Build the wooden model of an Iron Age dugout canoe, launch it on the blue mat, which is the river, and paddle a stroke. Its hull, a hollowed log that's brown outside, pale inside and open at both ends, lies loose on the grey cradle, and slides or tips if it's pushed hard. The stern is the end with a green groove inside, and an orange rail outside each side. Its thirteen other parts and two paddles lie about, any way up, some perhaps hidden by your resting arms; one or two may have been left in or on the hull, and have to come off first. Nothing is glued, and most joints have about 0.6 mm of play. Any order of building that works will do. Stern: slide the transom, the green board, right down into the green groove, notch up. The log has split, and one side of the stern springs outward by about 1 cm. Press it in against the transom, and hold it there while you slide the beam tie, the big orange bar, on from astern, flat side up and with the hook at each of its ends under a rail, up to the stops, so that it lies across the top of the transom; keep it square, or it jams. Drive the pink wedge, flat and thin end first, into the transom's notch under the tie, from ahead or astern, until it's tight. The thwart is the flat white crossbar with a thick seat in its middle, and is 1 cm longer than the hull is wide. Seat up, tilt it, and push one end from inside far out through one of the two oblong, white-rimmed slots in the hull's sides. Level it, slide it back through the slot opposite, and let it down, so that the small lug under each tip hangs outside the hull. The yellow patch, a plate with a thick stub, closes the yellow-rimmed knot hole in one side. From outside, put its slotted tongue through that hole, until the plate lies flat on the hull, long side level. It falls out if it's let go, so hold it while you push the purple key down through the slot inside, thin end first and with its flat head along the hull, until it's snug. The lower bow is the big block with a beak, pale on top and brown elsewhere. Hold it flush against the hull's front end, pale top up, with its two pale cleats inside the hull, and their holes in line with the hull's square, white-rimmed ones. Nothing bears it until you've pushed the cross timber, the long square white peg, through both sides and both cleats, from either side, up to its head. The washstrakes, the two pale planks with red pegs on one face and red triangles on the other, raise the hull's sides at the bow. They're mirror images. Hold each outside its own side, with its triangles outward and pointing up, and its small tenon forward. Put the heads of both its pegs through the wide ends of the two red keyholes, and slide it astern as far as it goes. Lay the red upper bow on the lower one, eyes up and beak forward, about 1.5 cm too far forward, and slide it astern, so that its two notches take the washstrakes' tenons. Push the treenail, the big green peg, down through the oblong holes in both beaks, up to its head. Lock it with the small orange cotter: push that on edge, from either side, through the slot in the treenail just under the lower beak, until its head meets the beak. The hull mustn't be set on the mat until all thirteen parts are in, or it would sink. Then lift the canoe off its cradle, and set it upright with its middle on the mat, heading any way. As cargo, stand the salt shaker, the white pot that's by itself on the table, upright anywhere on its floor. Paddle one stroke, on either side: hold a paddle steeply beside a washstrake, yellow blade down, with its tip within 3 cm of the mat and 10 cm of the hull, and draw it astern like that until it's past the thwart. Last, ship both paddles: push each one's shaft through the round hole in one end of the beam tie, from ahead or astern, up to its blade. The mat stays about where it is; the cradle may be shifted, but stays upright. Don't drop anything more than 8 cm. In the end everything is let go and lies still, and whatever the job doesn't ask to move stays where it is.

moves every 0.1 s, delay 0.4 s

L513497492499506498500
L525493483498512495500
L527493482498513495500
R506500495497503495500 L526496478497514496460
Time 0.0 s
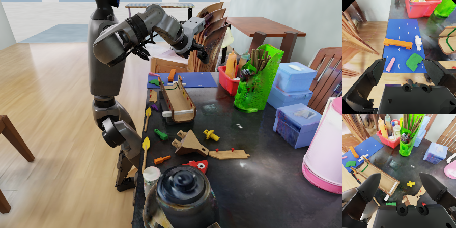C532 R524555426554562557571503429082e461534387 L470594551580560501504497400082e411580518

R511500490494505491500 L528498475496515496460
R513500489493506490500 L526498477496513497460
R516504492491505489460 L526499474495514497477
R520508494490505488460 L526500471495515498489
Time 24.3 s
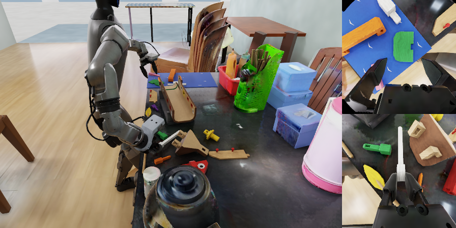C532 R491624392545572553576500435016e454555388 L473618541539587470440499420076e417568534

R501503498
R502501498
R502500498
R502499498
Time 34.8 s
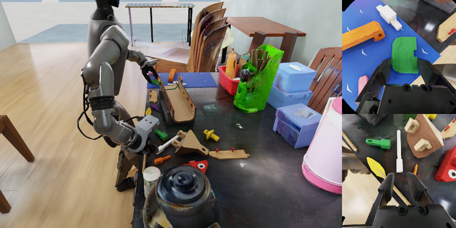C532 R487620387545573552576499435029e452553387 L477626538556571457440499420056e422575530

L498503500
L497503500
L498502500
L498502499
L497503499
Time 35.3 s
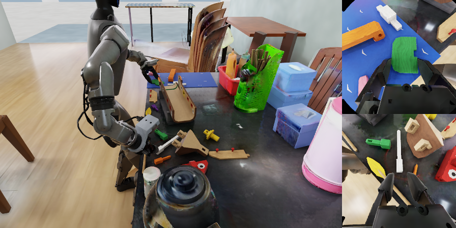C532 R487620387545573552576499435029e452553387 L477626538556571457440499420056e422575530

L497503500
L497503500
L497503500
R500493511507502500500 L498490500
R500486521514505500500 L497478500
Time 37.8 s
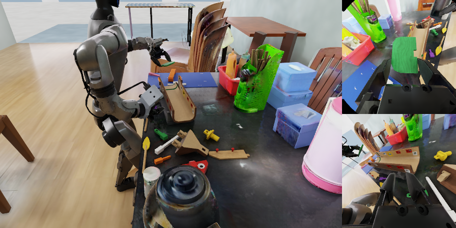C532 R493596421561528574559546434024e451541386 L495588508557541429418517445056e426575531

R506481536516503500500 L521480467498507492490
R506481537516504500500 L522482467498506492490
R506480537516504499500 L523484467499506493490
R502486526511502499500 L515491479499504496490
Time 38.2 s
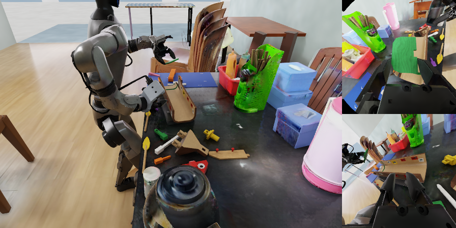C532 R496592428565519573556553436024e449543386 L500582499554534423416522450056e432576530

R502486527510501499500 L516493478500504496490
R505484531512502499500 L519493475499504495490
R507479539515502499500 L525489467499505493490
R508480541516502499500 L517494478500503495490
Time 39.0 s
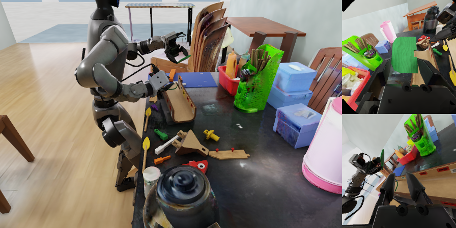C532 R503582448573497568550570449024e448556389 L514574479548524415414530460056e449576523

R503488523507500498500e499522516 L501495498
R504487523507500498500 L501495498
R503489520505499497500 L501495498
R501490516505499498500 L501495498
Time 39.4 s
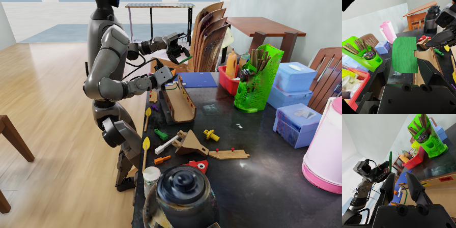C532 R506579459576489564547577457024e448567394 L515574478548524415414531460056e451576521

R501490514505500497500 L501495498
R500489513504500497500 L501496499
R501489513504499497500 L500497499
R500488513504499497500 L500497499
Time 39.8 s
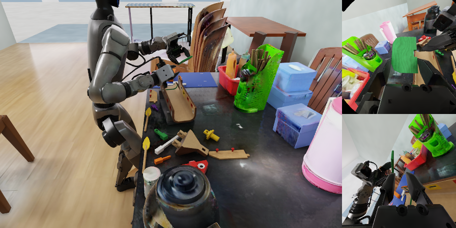C532 R508578464578486562546580460024e448573399 L515574478548524415414531460056e451576521

R500488512505499497500 L500498499
R499489509504499497500 L500498499
R498490507503499497500
R498490506502499497500
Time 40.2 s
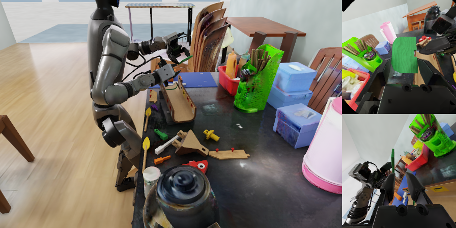C532 R510577467578485560545581462024e449576402 L515574478548523415414532460056e451576521

R498489506502499497500
R497488505503498497500
R497488505503498497500
R497488505503498496500
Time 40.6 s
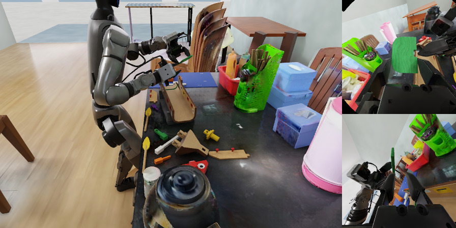C532 R510577469579484560545581463024e450578403 L515574478548523415414532460056e451576521

R498488505503499497500
R498488505503499497500
R498488505503499497500
R497487505503498496500
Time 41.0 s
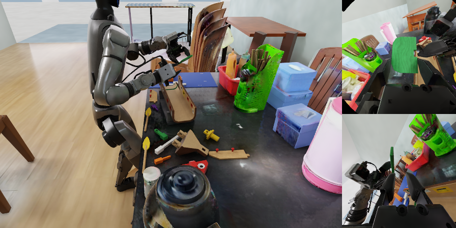C532 R510578469579485560544581462024e450578403 L515573478548523415414532460056e451576521

R497487505503498496500
R497488505503498496500
R498488505503499497500
R498488505503499497500
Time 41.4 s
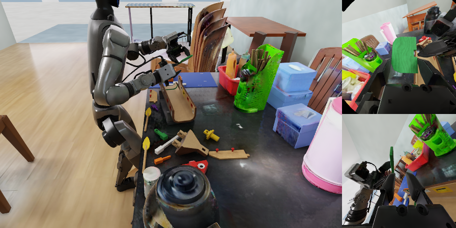C532 R510578469579485560544581462024e450578403 L515573478548523415414532460056e451576521

R498488505503499497500
R497488505503498497500
R497488505503498497500
R497487505503498497500
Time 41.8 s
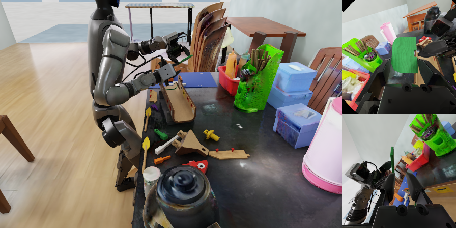C532 R510577469579485560545581462024e450578403 L515573478548523415414532460056e451576521

R498488505503499497500
R498488505503499497500
R498488505503499497500
R497488505503499496500
R497488505503498496500
R497488505503498496500
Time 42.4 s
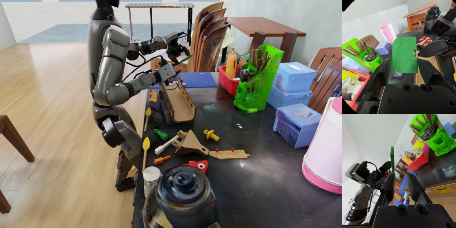C532 R510577469579485560545581462024e450578403 L515573478548523415414532460056e451576521

R498488504503498497500
R498489504503499497500
R498489504503499497500
R498488504503499497500
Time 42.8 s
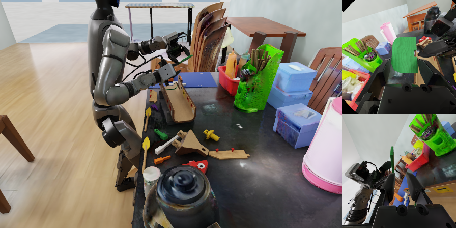C532 R510577469579485560545581462024e450578403 L515573478548523415414532460056e451576521

R498488504503499497500
R498488504503499497500
R500484508504498496500
R501480512505498496500
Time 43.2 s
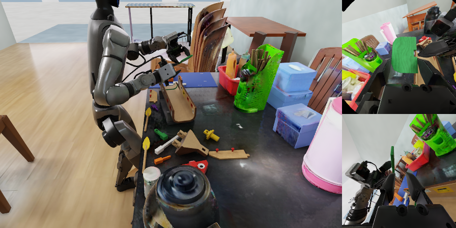C532 R510577469578485560545581462024e450578404 L515573478548523415414532460056e451576521

R502477515506497495500
R502477515506497495500
R503481514505498496500
R505484512504499497500
R506487511503499498500
R505489510502498498500
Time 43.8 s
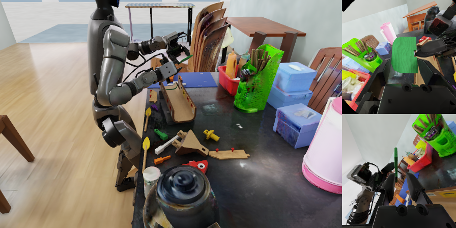C532 R511575471577482561547581465024e452579405 L515573478548523415414532460056e451576521

R505489508502499498500
R504488508503499498500
R505488508503499498500
R503488507503499498500
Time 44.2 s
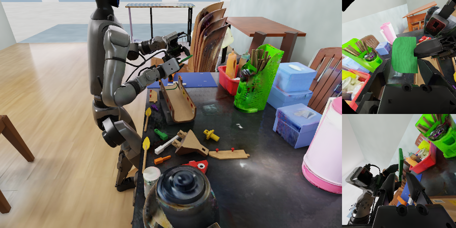C532 R514573475577480561548581466024e455581407 L515573478548523415414532460056e451576521

R502488506503499497500
R501488505503499497500
R500488505503499497500
R499488504503499497500
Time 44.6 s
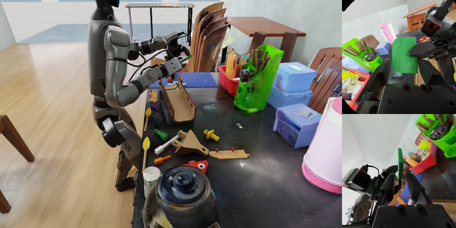C532 R516573476577481561547581466024e457582409 L515573478548523415414532460056e451576521

R498488504503499497500
R498487504503499497500
R498487504503499497500
R498487504503499497500
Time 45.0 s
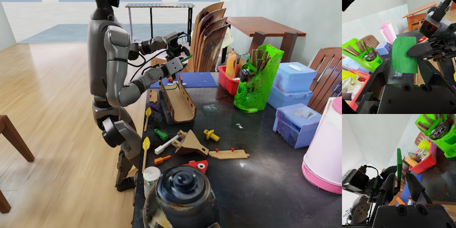C532 R517573477577482561547581465024e458582409 L515573478548523415414532460056e451576521

R498486504504499497500
R498486504504499497500
R498486504504499497500
R498486504503499497500
R498486504503499496500
R498489503502499497500
R498491503502499497500
R498491503502499497500
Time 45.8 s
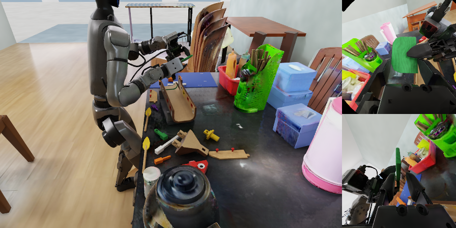C532 R517573477577482561546581465024e458582409 L515573478548523415414532460056e451576521

R498491503502499497500
R498491503502499497500
R498491503502499497500
R498492502501499497500
R498495501
R499497501
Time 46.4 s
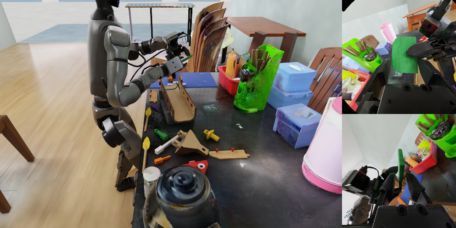C532 R517572477577481561547582466024e458583410 L515573478548523415414532460056e451576521

hold
R500502499500500501500
R501505498499501502500
R501506498
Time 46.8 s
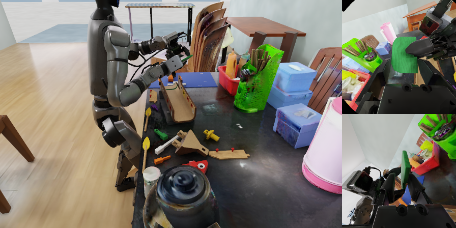C532 R516570477576479561549581468024e458583410 L515573478548523415414532460056e451576521

R501505498
R501504499
R501502499
hold
R501501499499500501477
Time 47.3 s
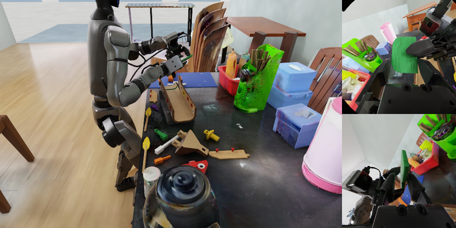C532 R516571477576479561548581467024e458583410 L515573478548523415414532460056e451576521

R501501499499500501477
R501501499500500501490
R500500500500500501495
hold
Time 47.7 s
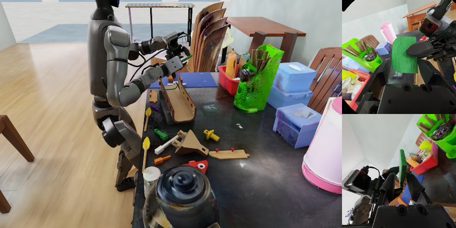C532 R517572477577480561548581466018e458583410 L515573478548523415414532460056e451576521

hold
hold
hold
hold
hold
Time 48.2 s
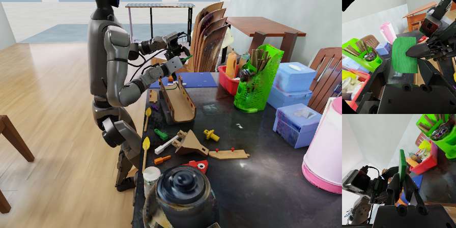C532 R517572477577481561548581466006e458583410 L515573478548523415414532460056e451576521

L500500501501500500514
L500500501501500500510
L500500500500500500508
hold
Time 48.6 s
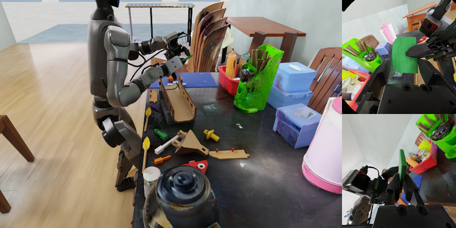C532 R517572477577481561547581466006e458583410 L515573478548523415414532460056e451576521

hold
hold
L495499508
L491496517
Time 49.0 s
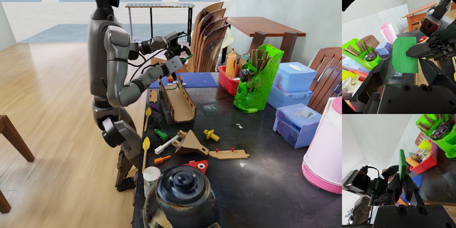C532 R517572477577481561547581466006e458583410 L515573478548523415414533460065e451576522

L486494523
L485492524
R499496502497499495495 L477496522505501498500
R496491504493497490495 L469500521510501496500
R495489505492497488495 L469502516512501495500
R497491504490496487495 L468505514514502494500
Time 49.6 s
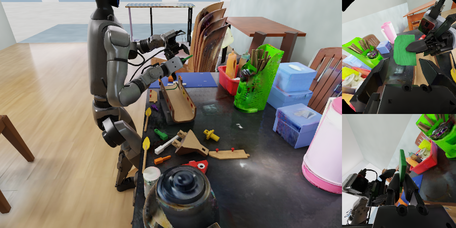C532 R517572477577481561547581466006e458582409 L513572484549524416414533460065e448575525

R499494502488497486495 L467508515516502493500
R500497501489498489495 L474508513513501495500
R496496504490495489495 L474508512514501494500
R492495508490492487495 L471511513516501494500
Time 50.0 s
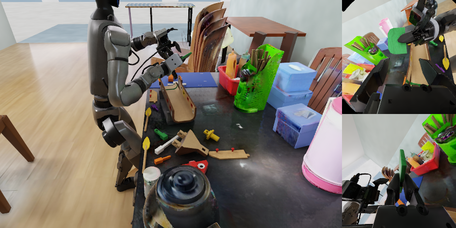C532 R516570478573478565556574462006e460581408 L503573491549531419416540465065e439574530

R493495506492493489495 L477510511513500496500
R494496505492494489495 L478509510514501494500
R496499504489493487495 L475512512516501494500
R496499505486492484495 L468518516521500493500
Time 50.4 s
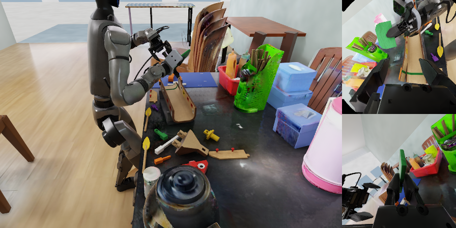C532 R515569479566478571567560457006e463579406 L493576495550541424418551474065e429573532

R497500504485492484495 L468516515522501492500
R497501503485491484495 L469517515522501491500
R497501503486491484495e509490494 L470517514523501491500e462493483
R497501503486490484495e509491495 L471518514523501492500
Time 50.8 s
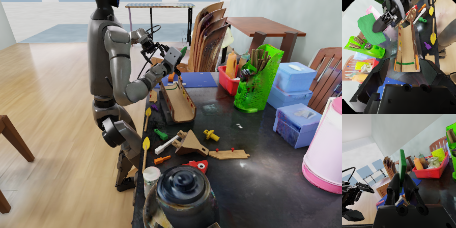C532 R512568481556478580579545457006e467576403 L484581499552552432421559484065e417570533

R498501503486491484495 L472518514523501492500
R499501503485490484495 L472520514523502493500
R499501503486490484495 L473520513522502493500
R499502503486490485495 L474521512522502494500
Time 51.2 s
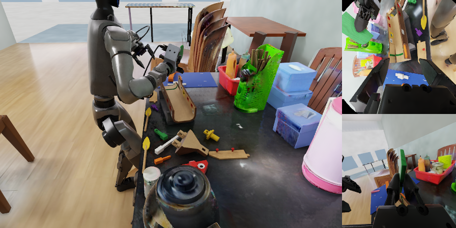C532 R510569483542483589590522462006e471572400 L472587503557562446426568501065e403567528

R499502502486490485495 L474522511522502495500
R500502502486490485495 L477523510522503495500
R500502502486490484495 L480523509522503496500
R501502502486490485495 L485517505514502499500
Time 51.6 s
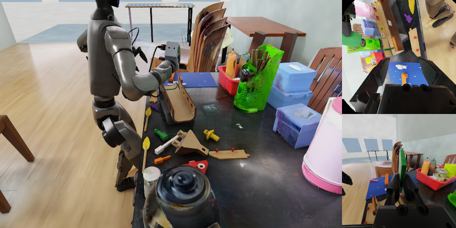C532 R508570484526493596596500474006e475568399 L464593508563568463434572519065e393566518

R500503501486490485495 L489511502507501502500e498503485
R500504501486490486495 L492505499501501503500e499501494
R501504501486490485495 L494503498
R501504501485490486495 L493504498498500503500
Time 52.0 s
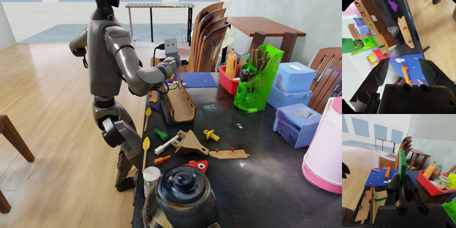C532 R506570485512505599597479490006e480563399 L459600511570569479441571539065e389567507

R501505501485490486495 L494503497498499503500
R501506501485490486495 L495502497498499502500
R501505502485489486495 L495502497498499502500
R502505502485489487495 L495502498498499502500
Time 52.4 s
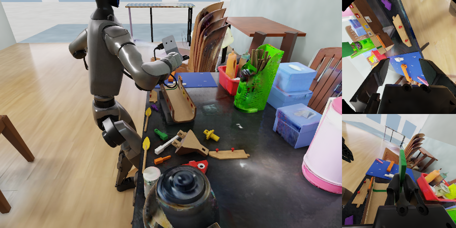C532 R504572486499521598592462509006e485558400 L458601512569570482442569543065e389568504

R502506501485490487495 L495503498498499502500
R502507502485490488495 L495503498498499502500
R501507503485490488495 L495503498498499502500
R501506504485490488495 L494503498498499503500
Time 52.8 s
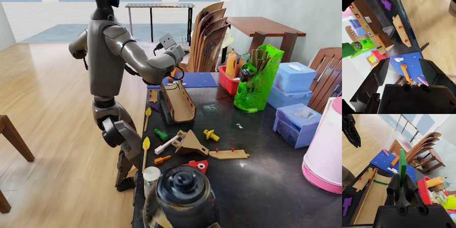C532 R503573487488538592582451531006e489555403 L457601512569570482442569543065e389569504

R502507502484490488495 L494503497498499503500
R503507503484490488495 L496502498498500502500e501502496
R503507503484491488495 L497502498e501502496
R503507503484491488495 L496501498
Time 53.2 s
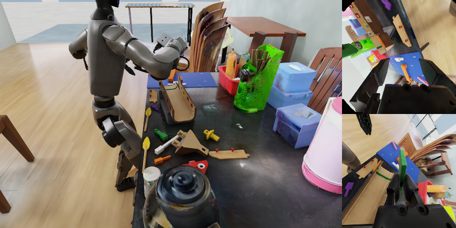C532 R501576488482556581568448552006e494552407 L457601512569570482442569543065e389569503

R503507503484491488495 L495502498
R504506504485491487495 L496502498
R505506504485491487495 L496502498
R505506504485492486495 L496502498
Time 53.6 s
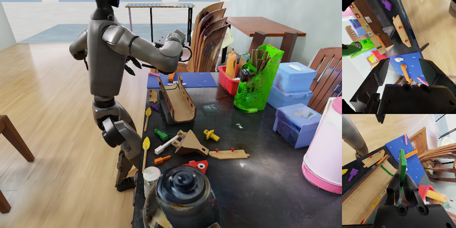C532 R499579489479573565551451571006e499550414 L457601512569570482442569543065e390570503

R504506504486492486495 L496502498
R504506505487491485495 L496502498
R504506506487491485495 L496502498
R505506507488490484495 L497501498
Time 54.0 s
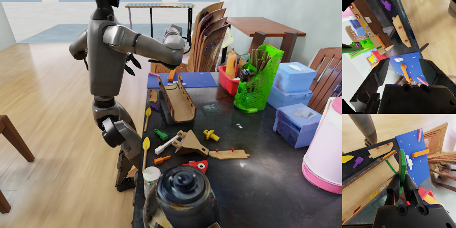C532 R498582490483587546532461586006e503547423 L457601512569570482442569543065e390569503

R506507506488491484495 L498501498
R509509504488491484495 Le502504496
R511511502487492484495e499483524 Le503504496
R508511505490490484495e497482525
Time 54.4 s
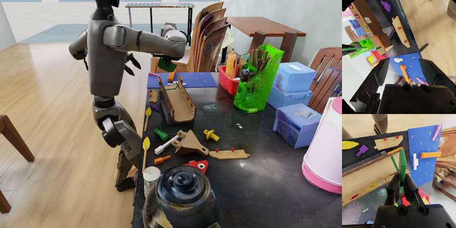C532 R496585491492596528513473595006e505545432 L457601512568571481441569542065e390569503

R502509509492489486495
R499507509496492491495
R505504508498495492495
R509502506500498493495e497490509
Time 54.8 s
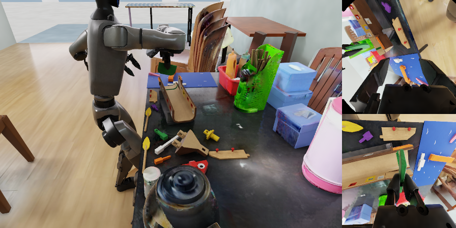C532 R497590491507599512496488599006e505542440 L456601511568571481440569542065e390570502

R509502507500498493495e497489510
R509503506500498494495
R507505505499499495495
R508503505499499494495
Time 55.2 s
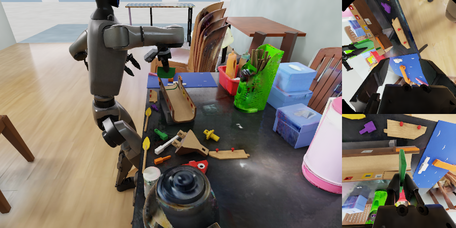C532 R496594492516599506483497599006e504539446 L456601511568571481440568542065e390570502

R508500507500499494495
R507498506501500496495
R505497506502500498495e498493504
R504496505e499493503
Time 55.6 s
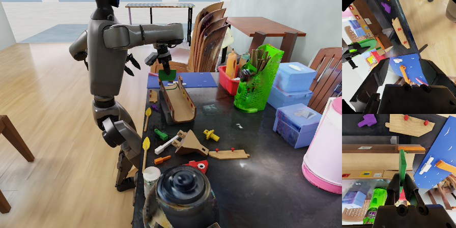C532 R497597492522598503480502598006e503538449 L456601511568571481440568542065e390570502

R503496505
R502496506
R503495506503502499495
R503495506503501499495
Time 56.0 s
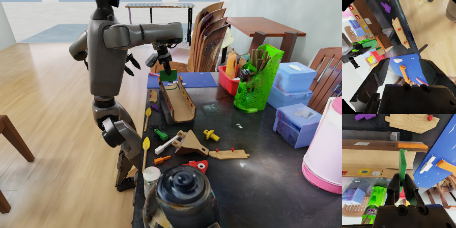C532 R499598492525597503478503597006e503537450 L456601511568571481440568542065e390570502

R503495506
R502495506
R503495506
R503495506
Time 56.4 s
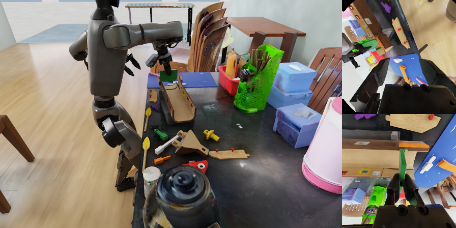C532 R499598492525597502478503598006e503537450 L456601511568571481440568542065e390570502

R503495506
R503495506
R503495506
R503495506
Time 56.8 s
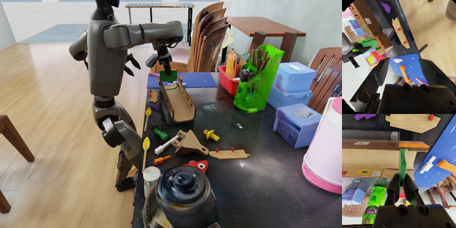C532 R499598492525597503478503598006e503537450 L456601511568571481440568542065e390570502

R503495506
R503496505
R502496504
R501497503
R501497503
R501498502
R501498502
R500498502
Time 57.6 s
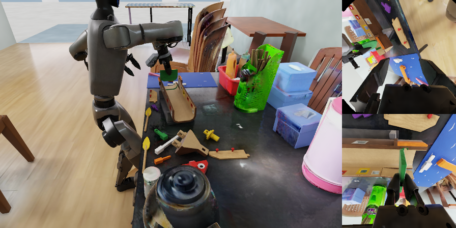C532 R499597493526596504478502598006e502536451 L456601511568571481440568542065e390570502

R500498502
R500498502
R501500505
R502502507
R503503508
R503503505
R502502502
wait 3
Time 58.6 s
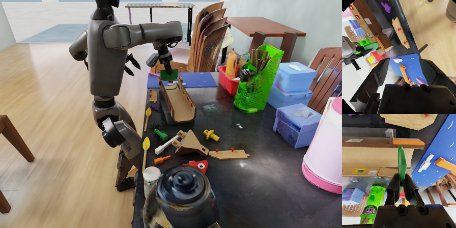C532 R500598495526596505478501598006e502537452 L456601511568571481440568542065e390570502

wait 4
R500501498
R500502497
R500502498
hold
hold
hold
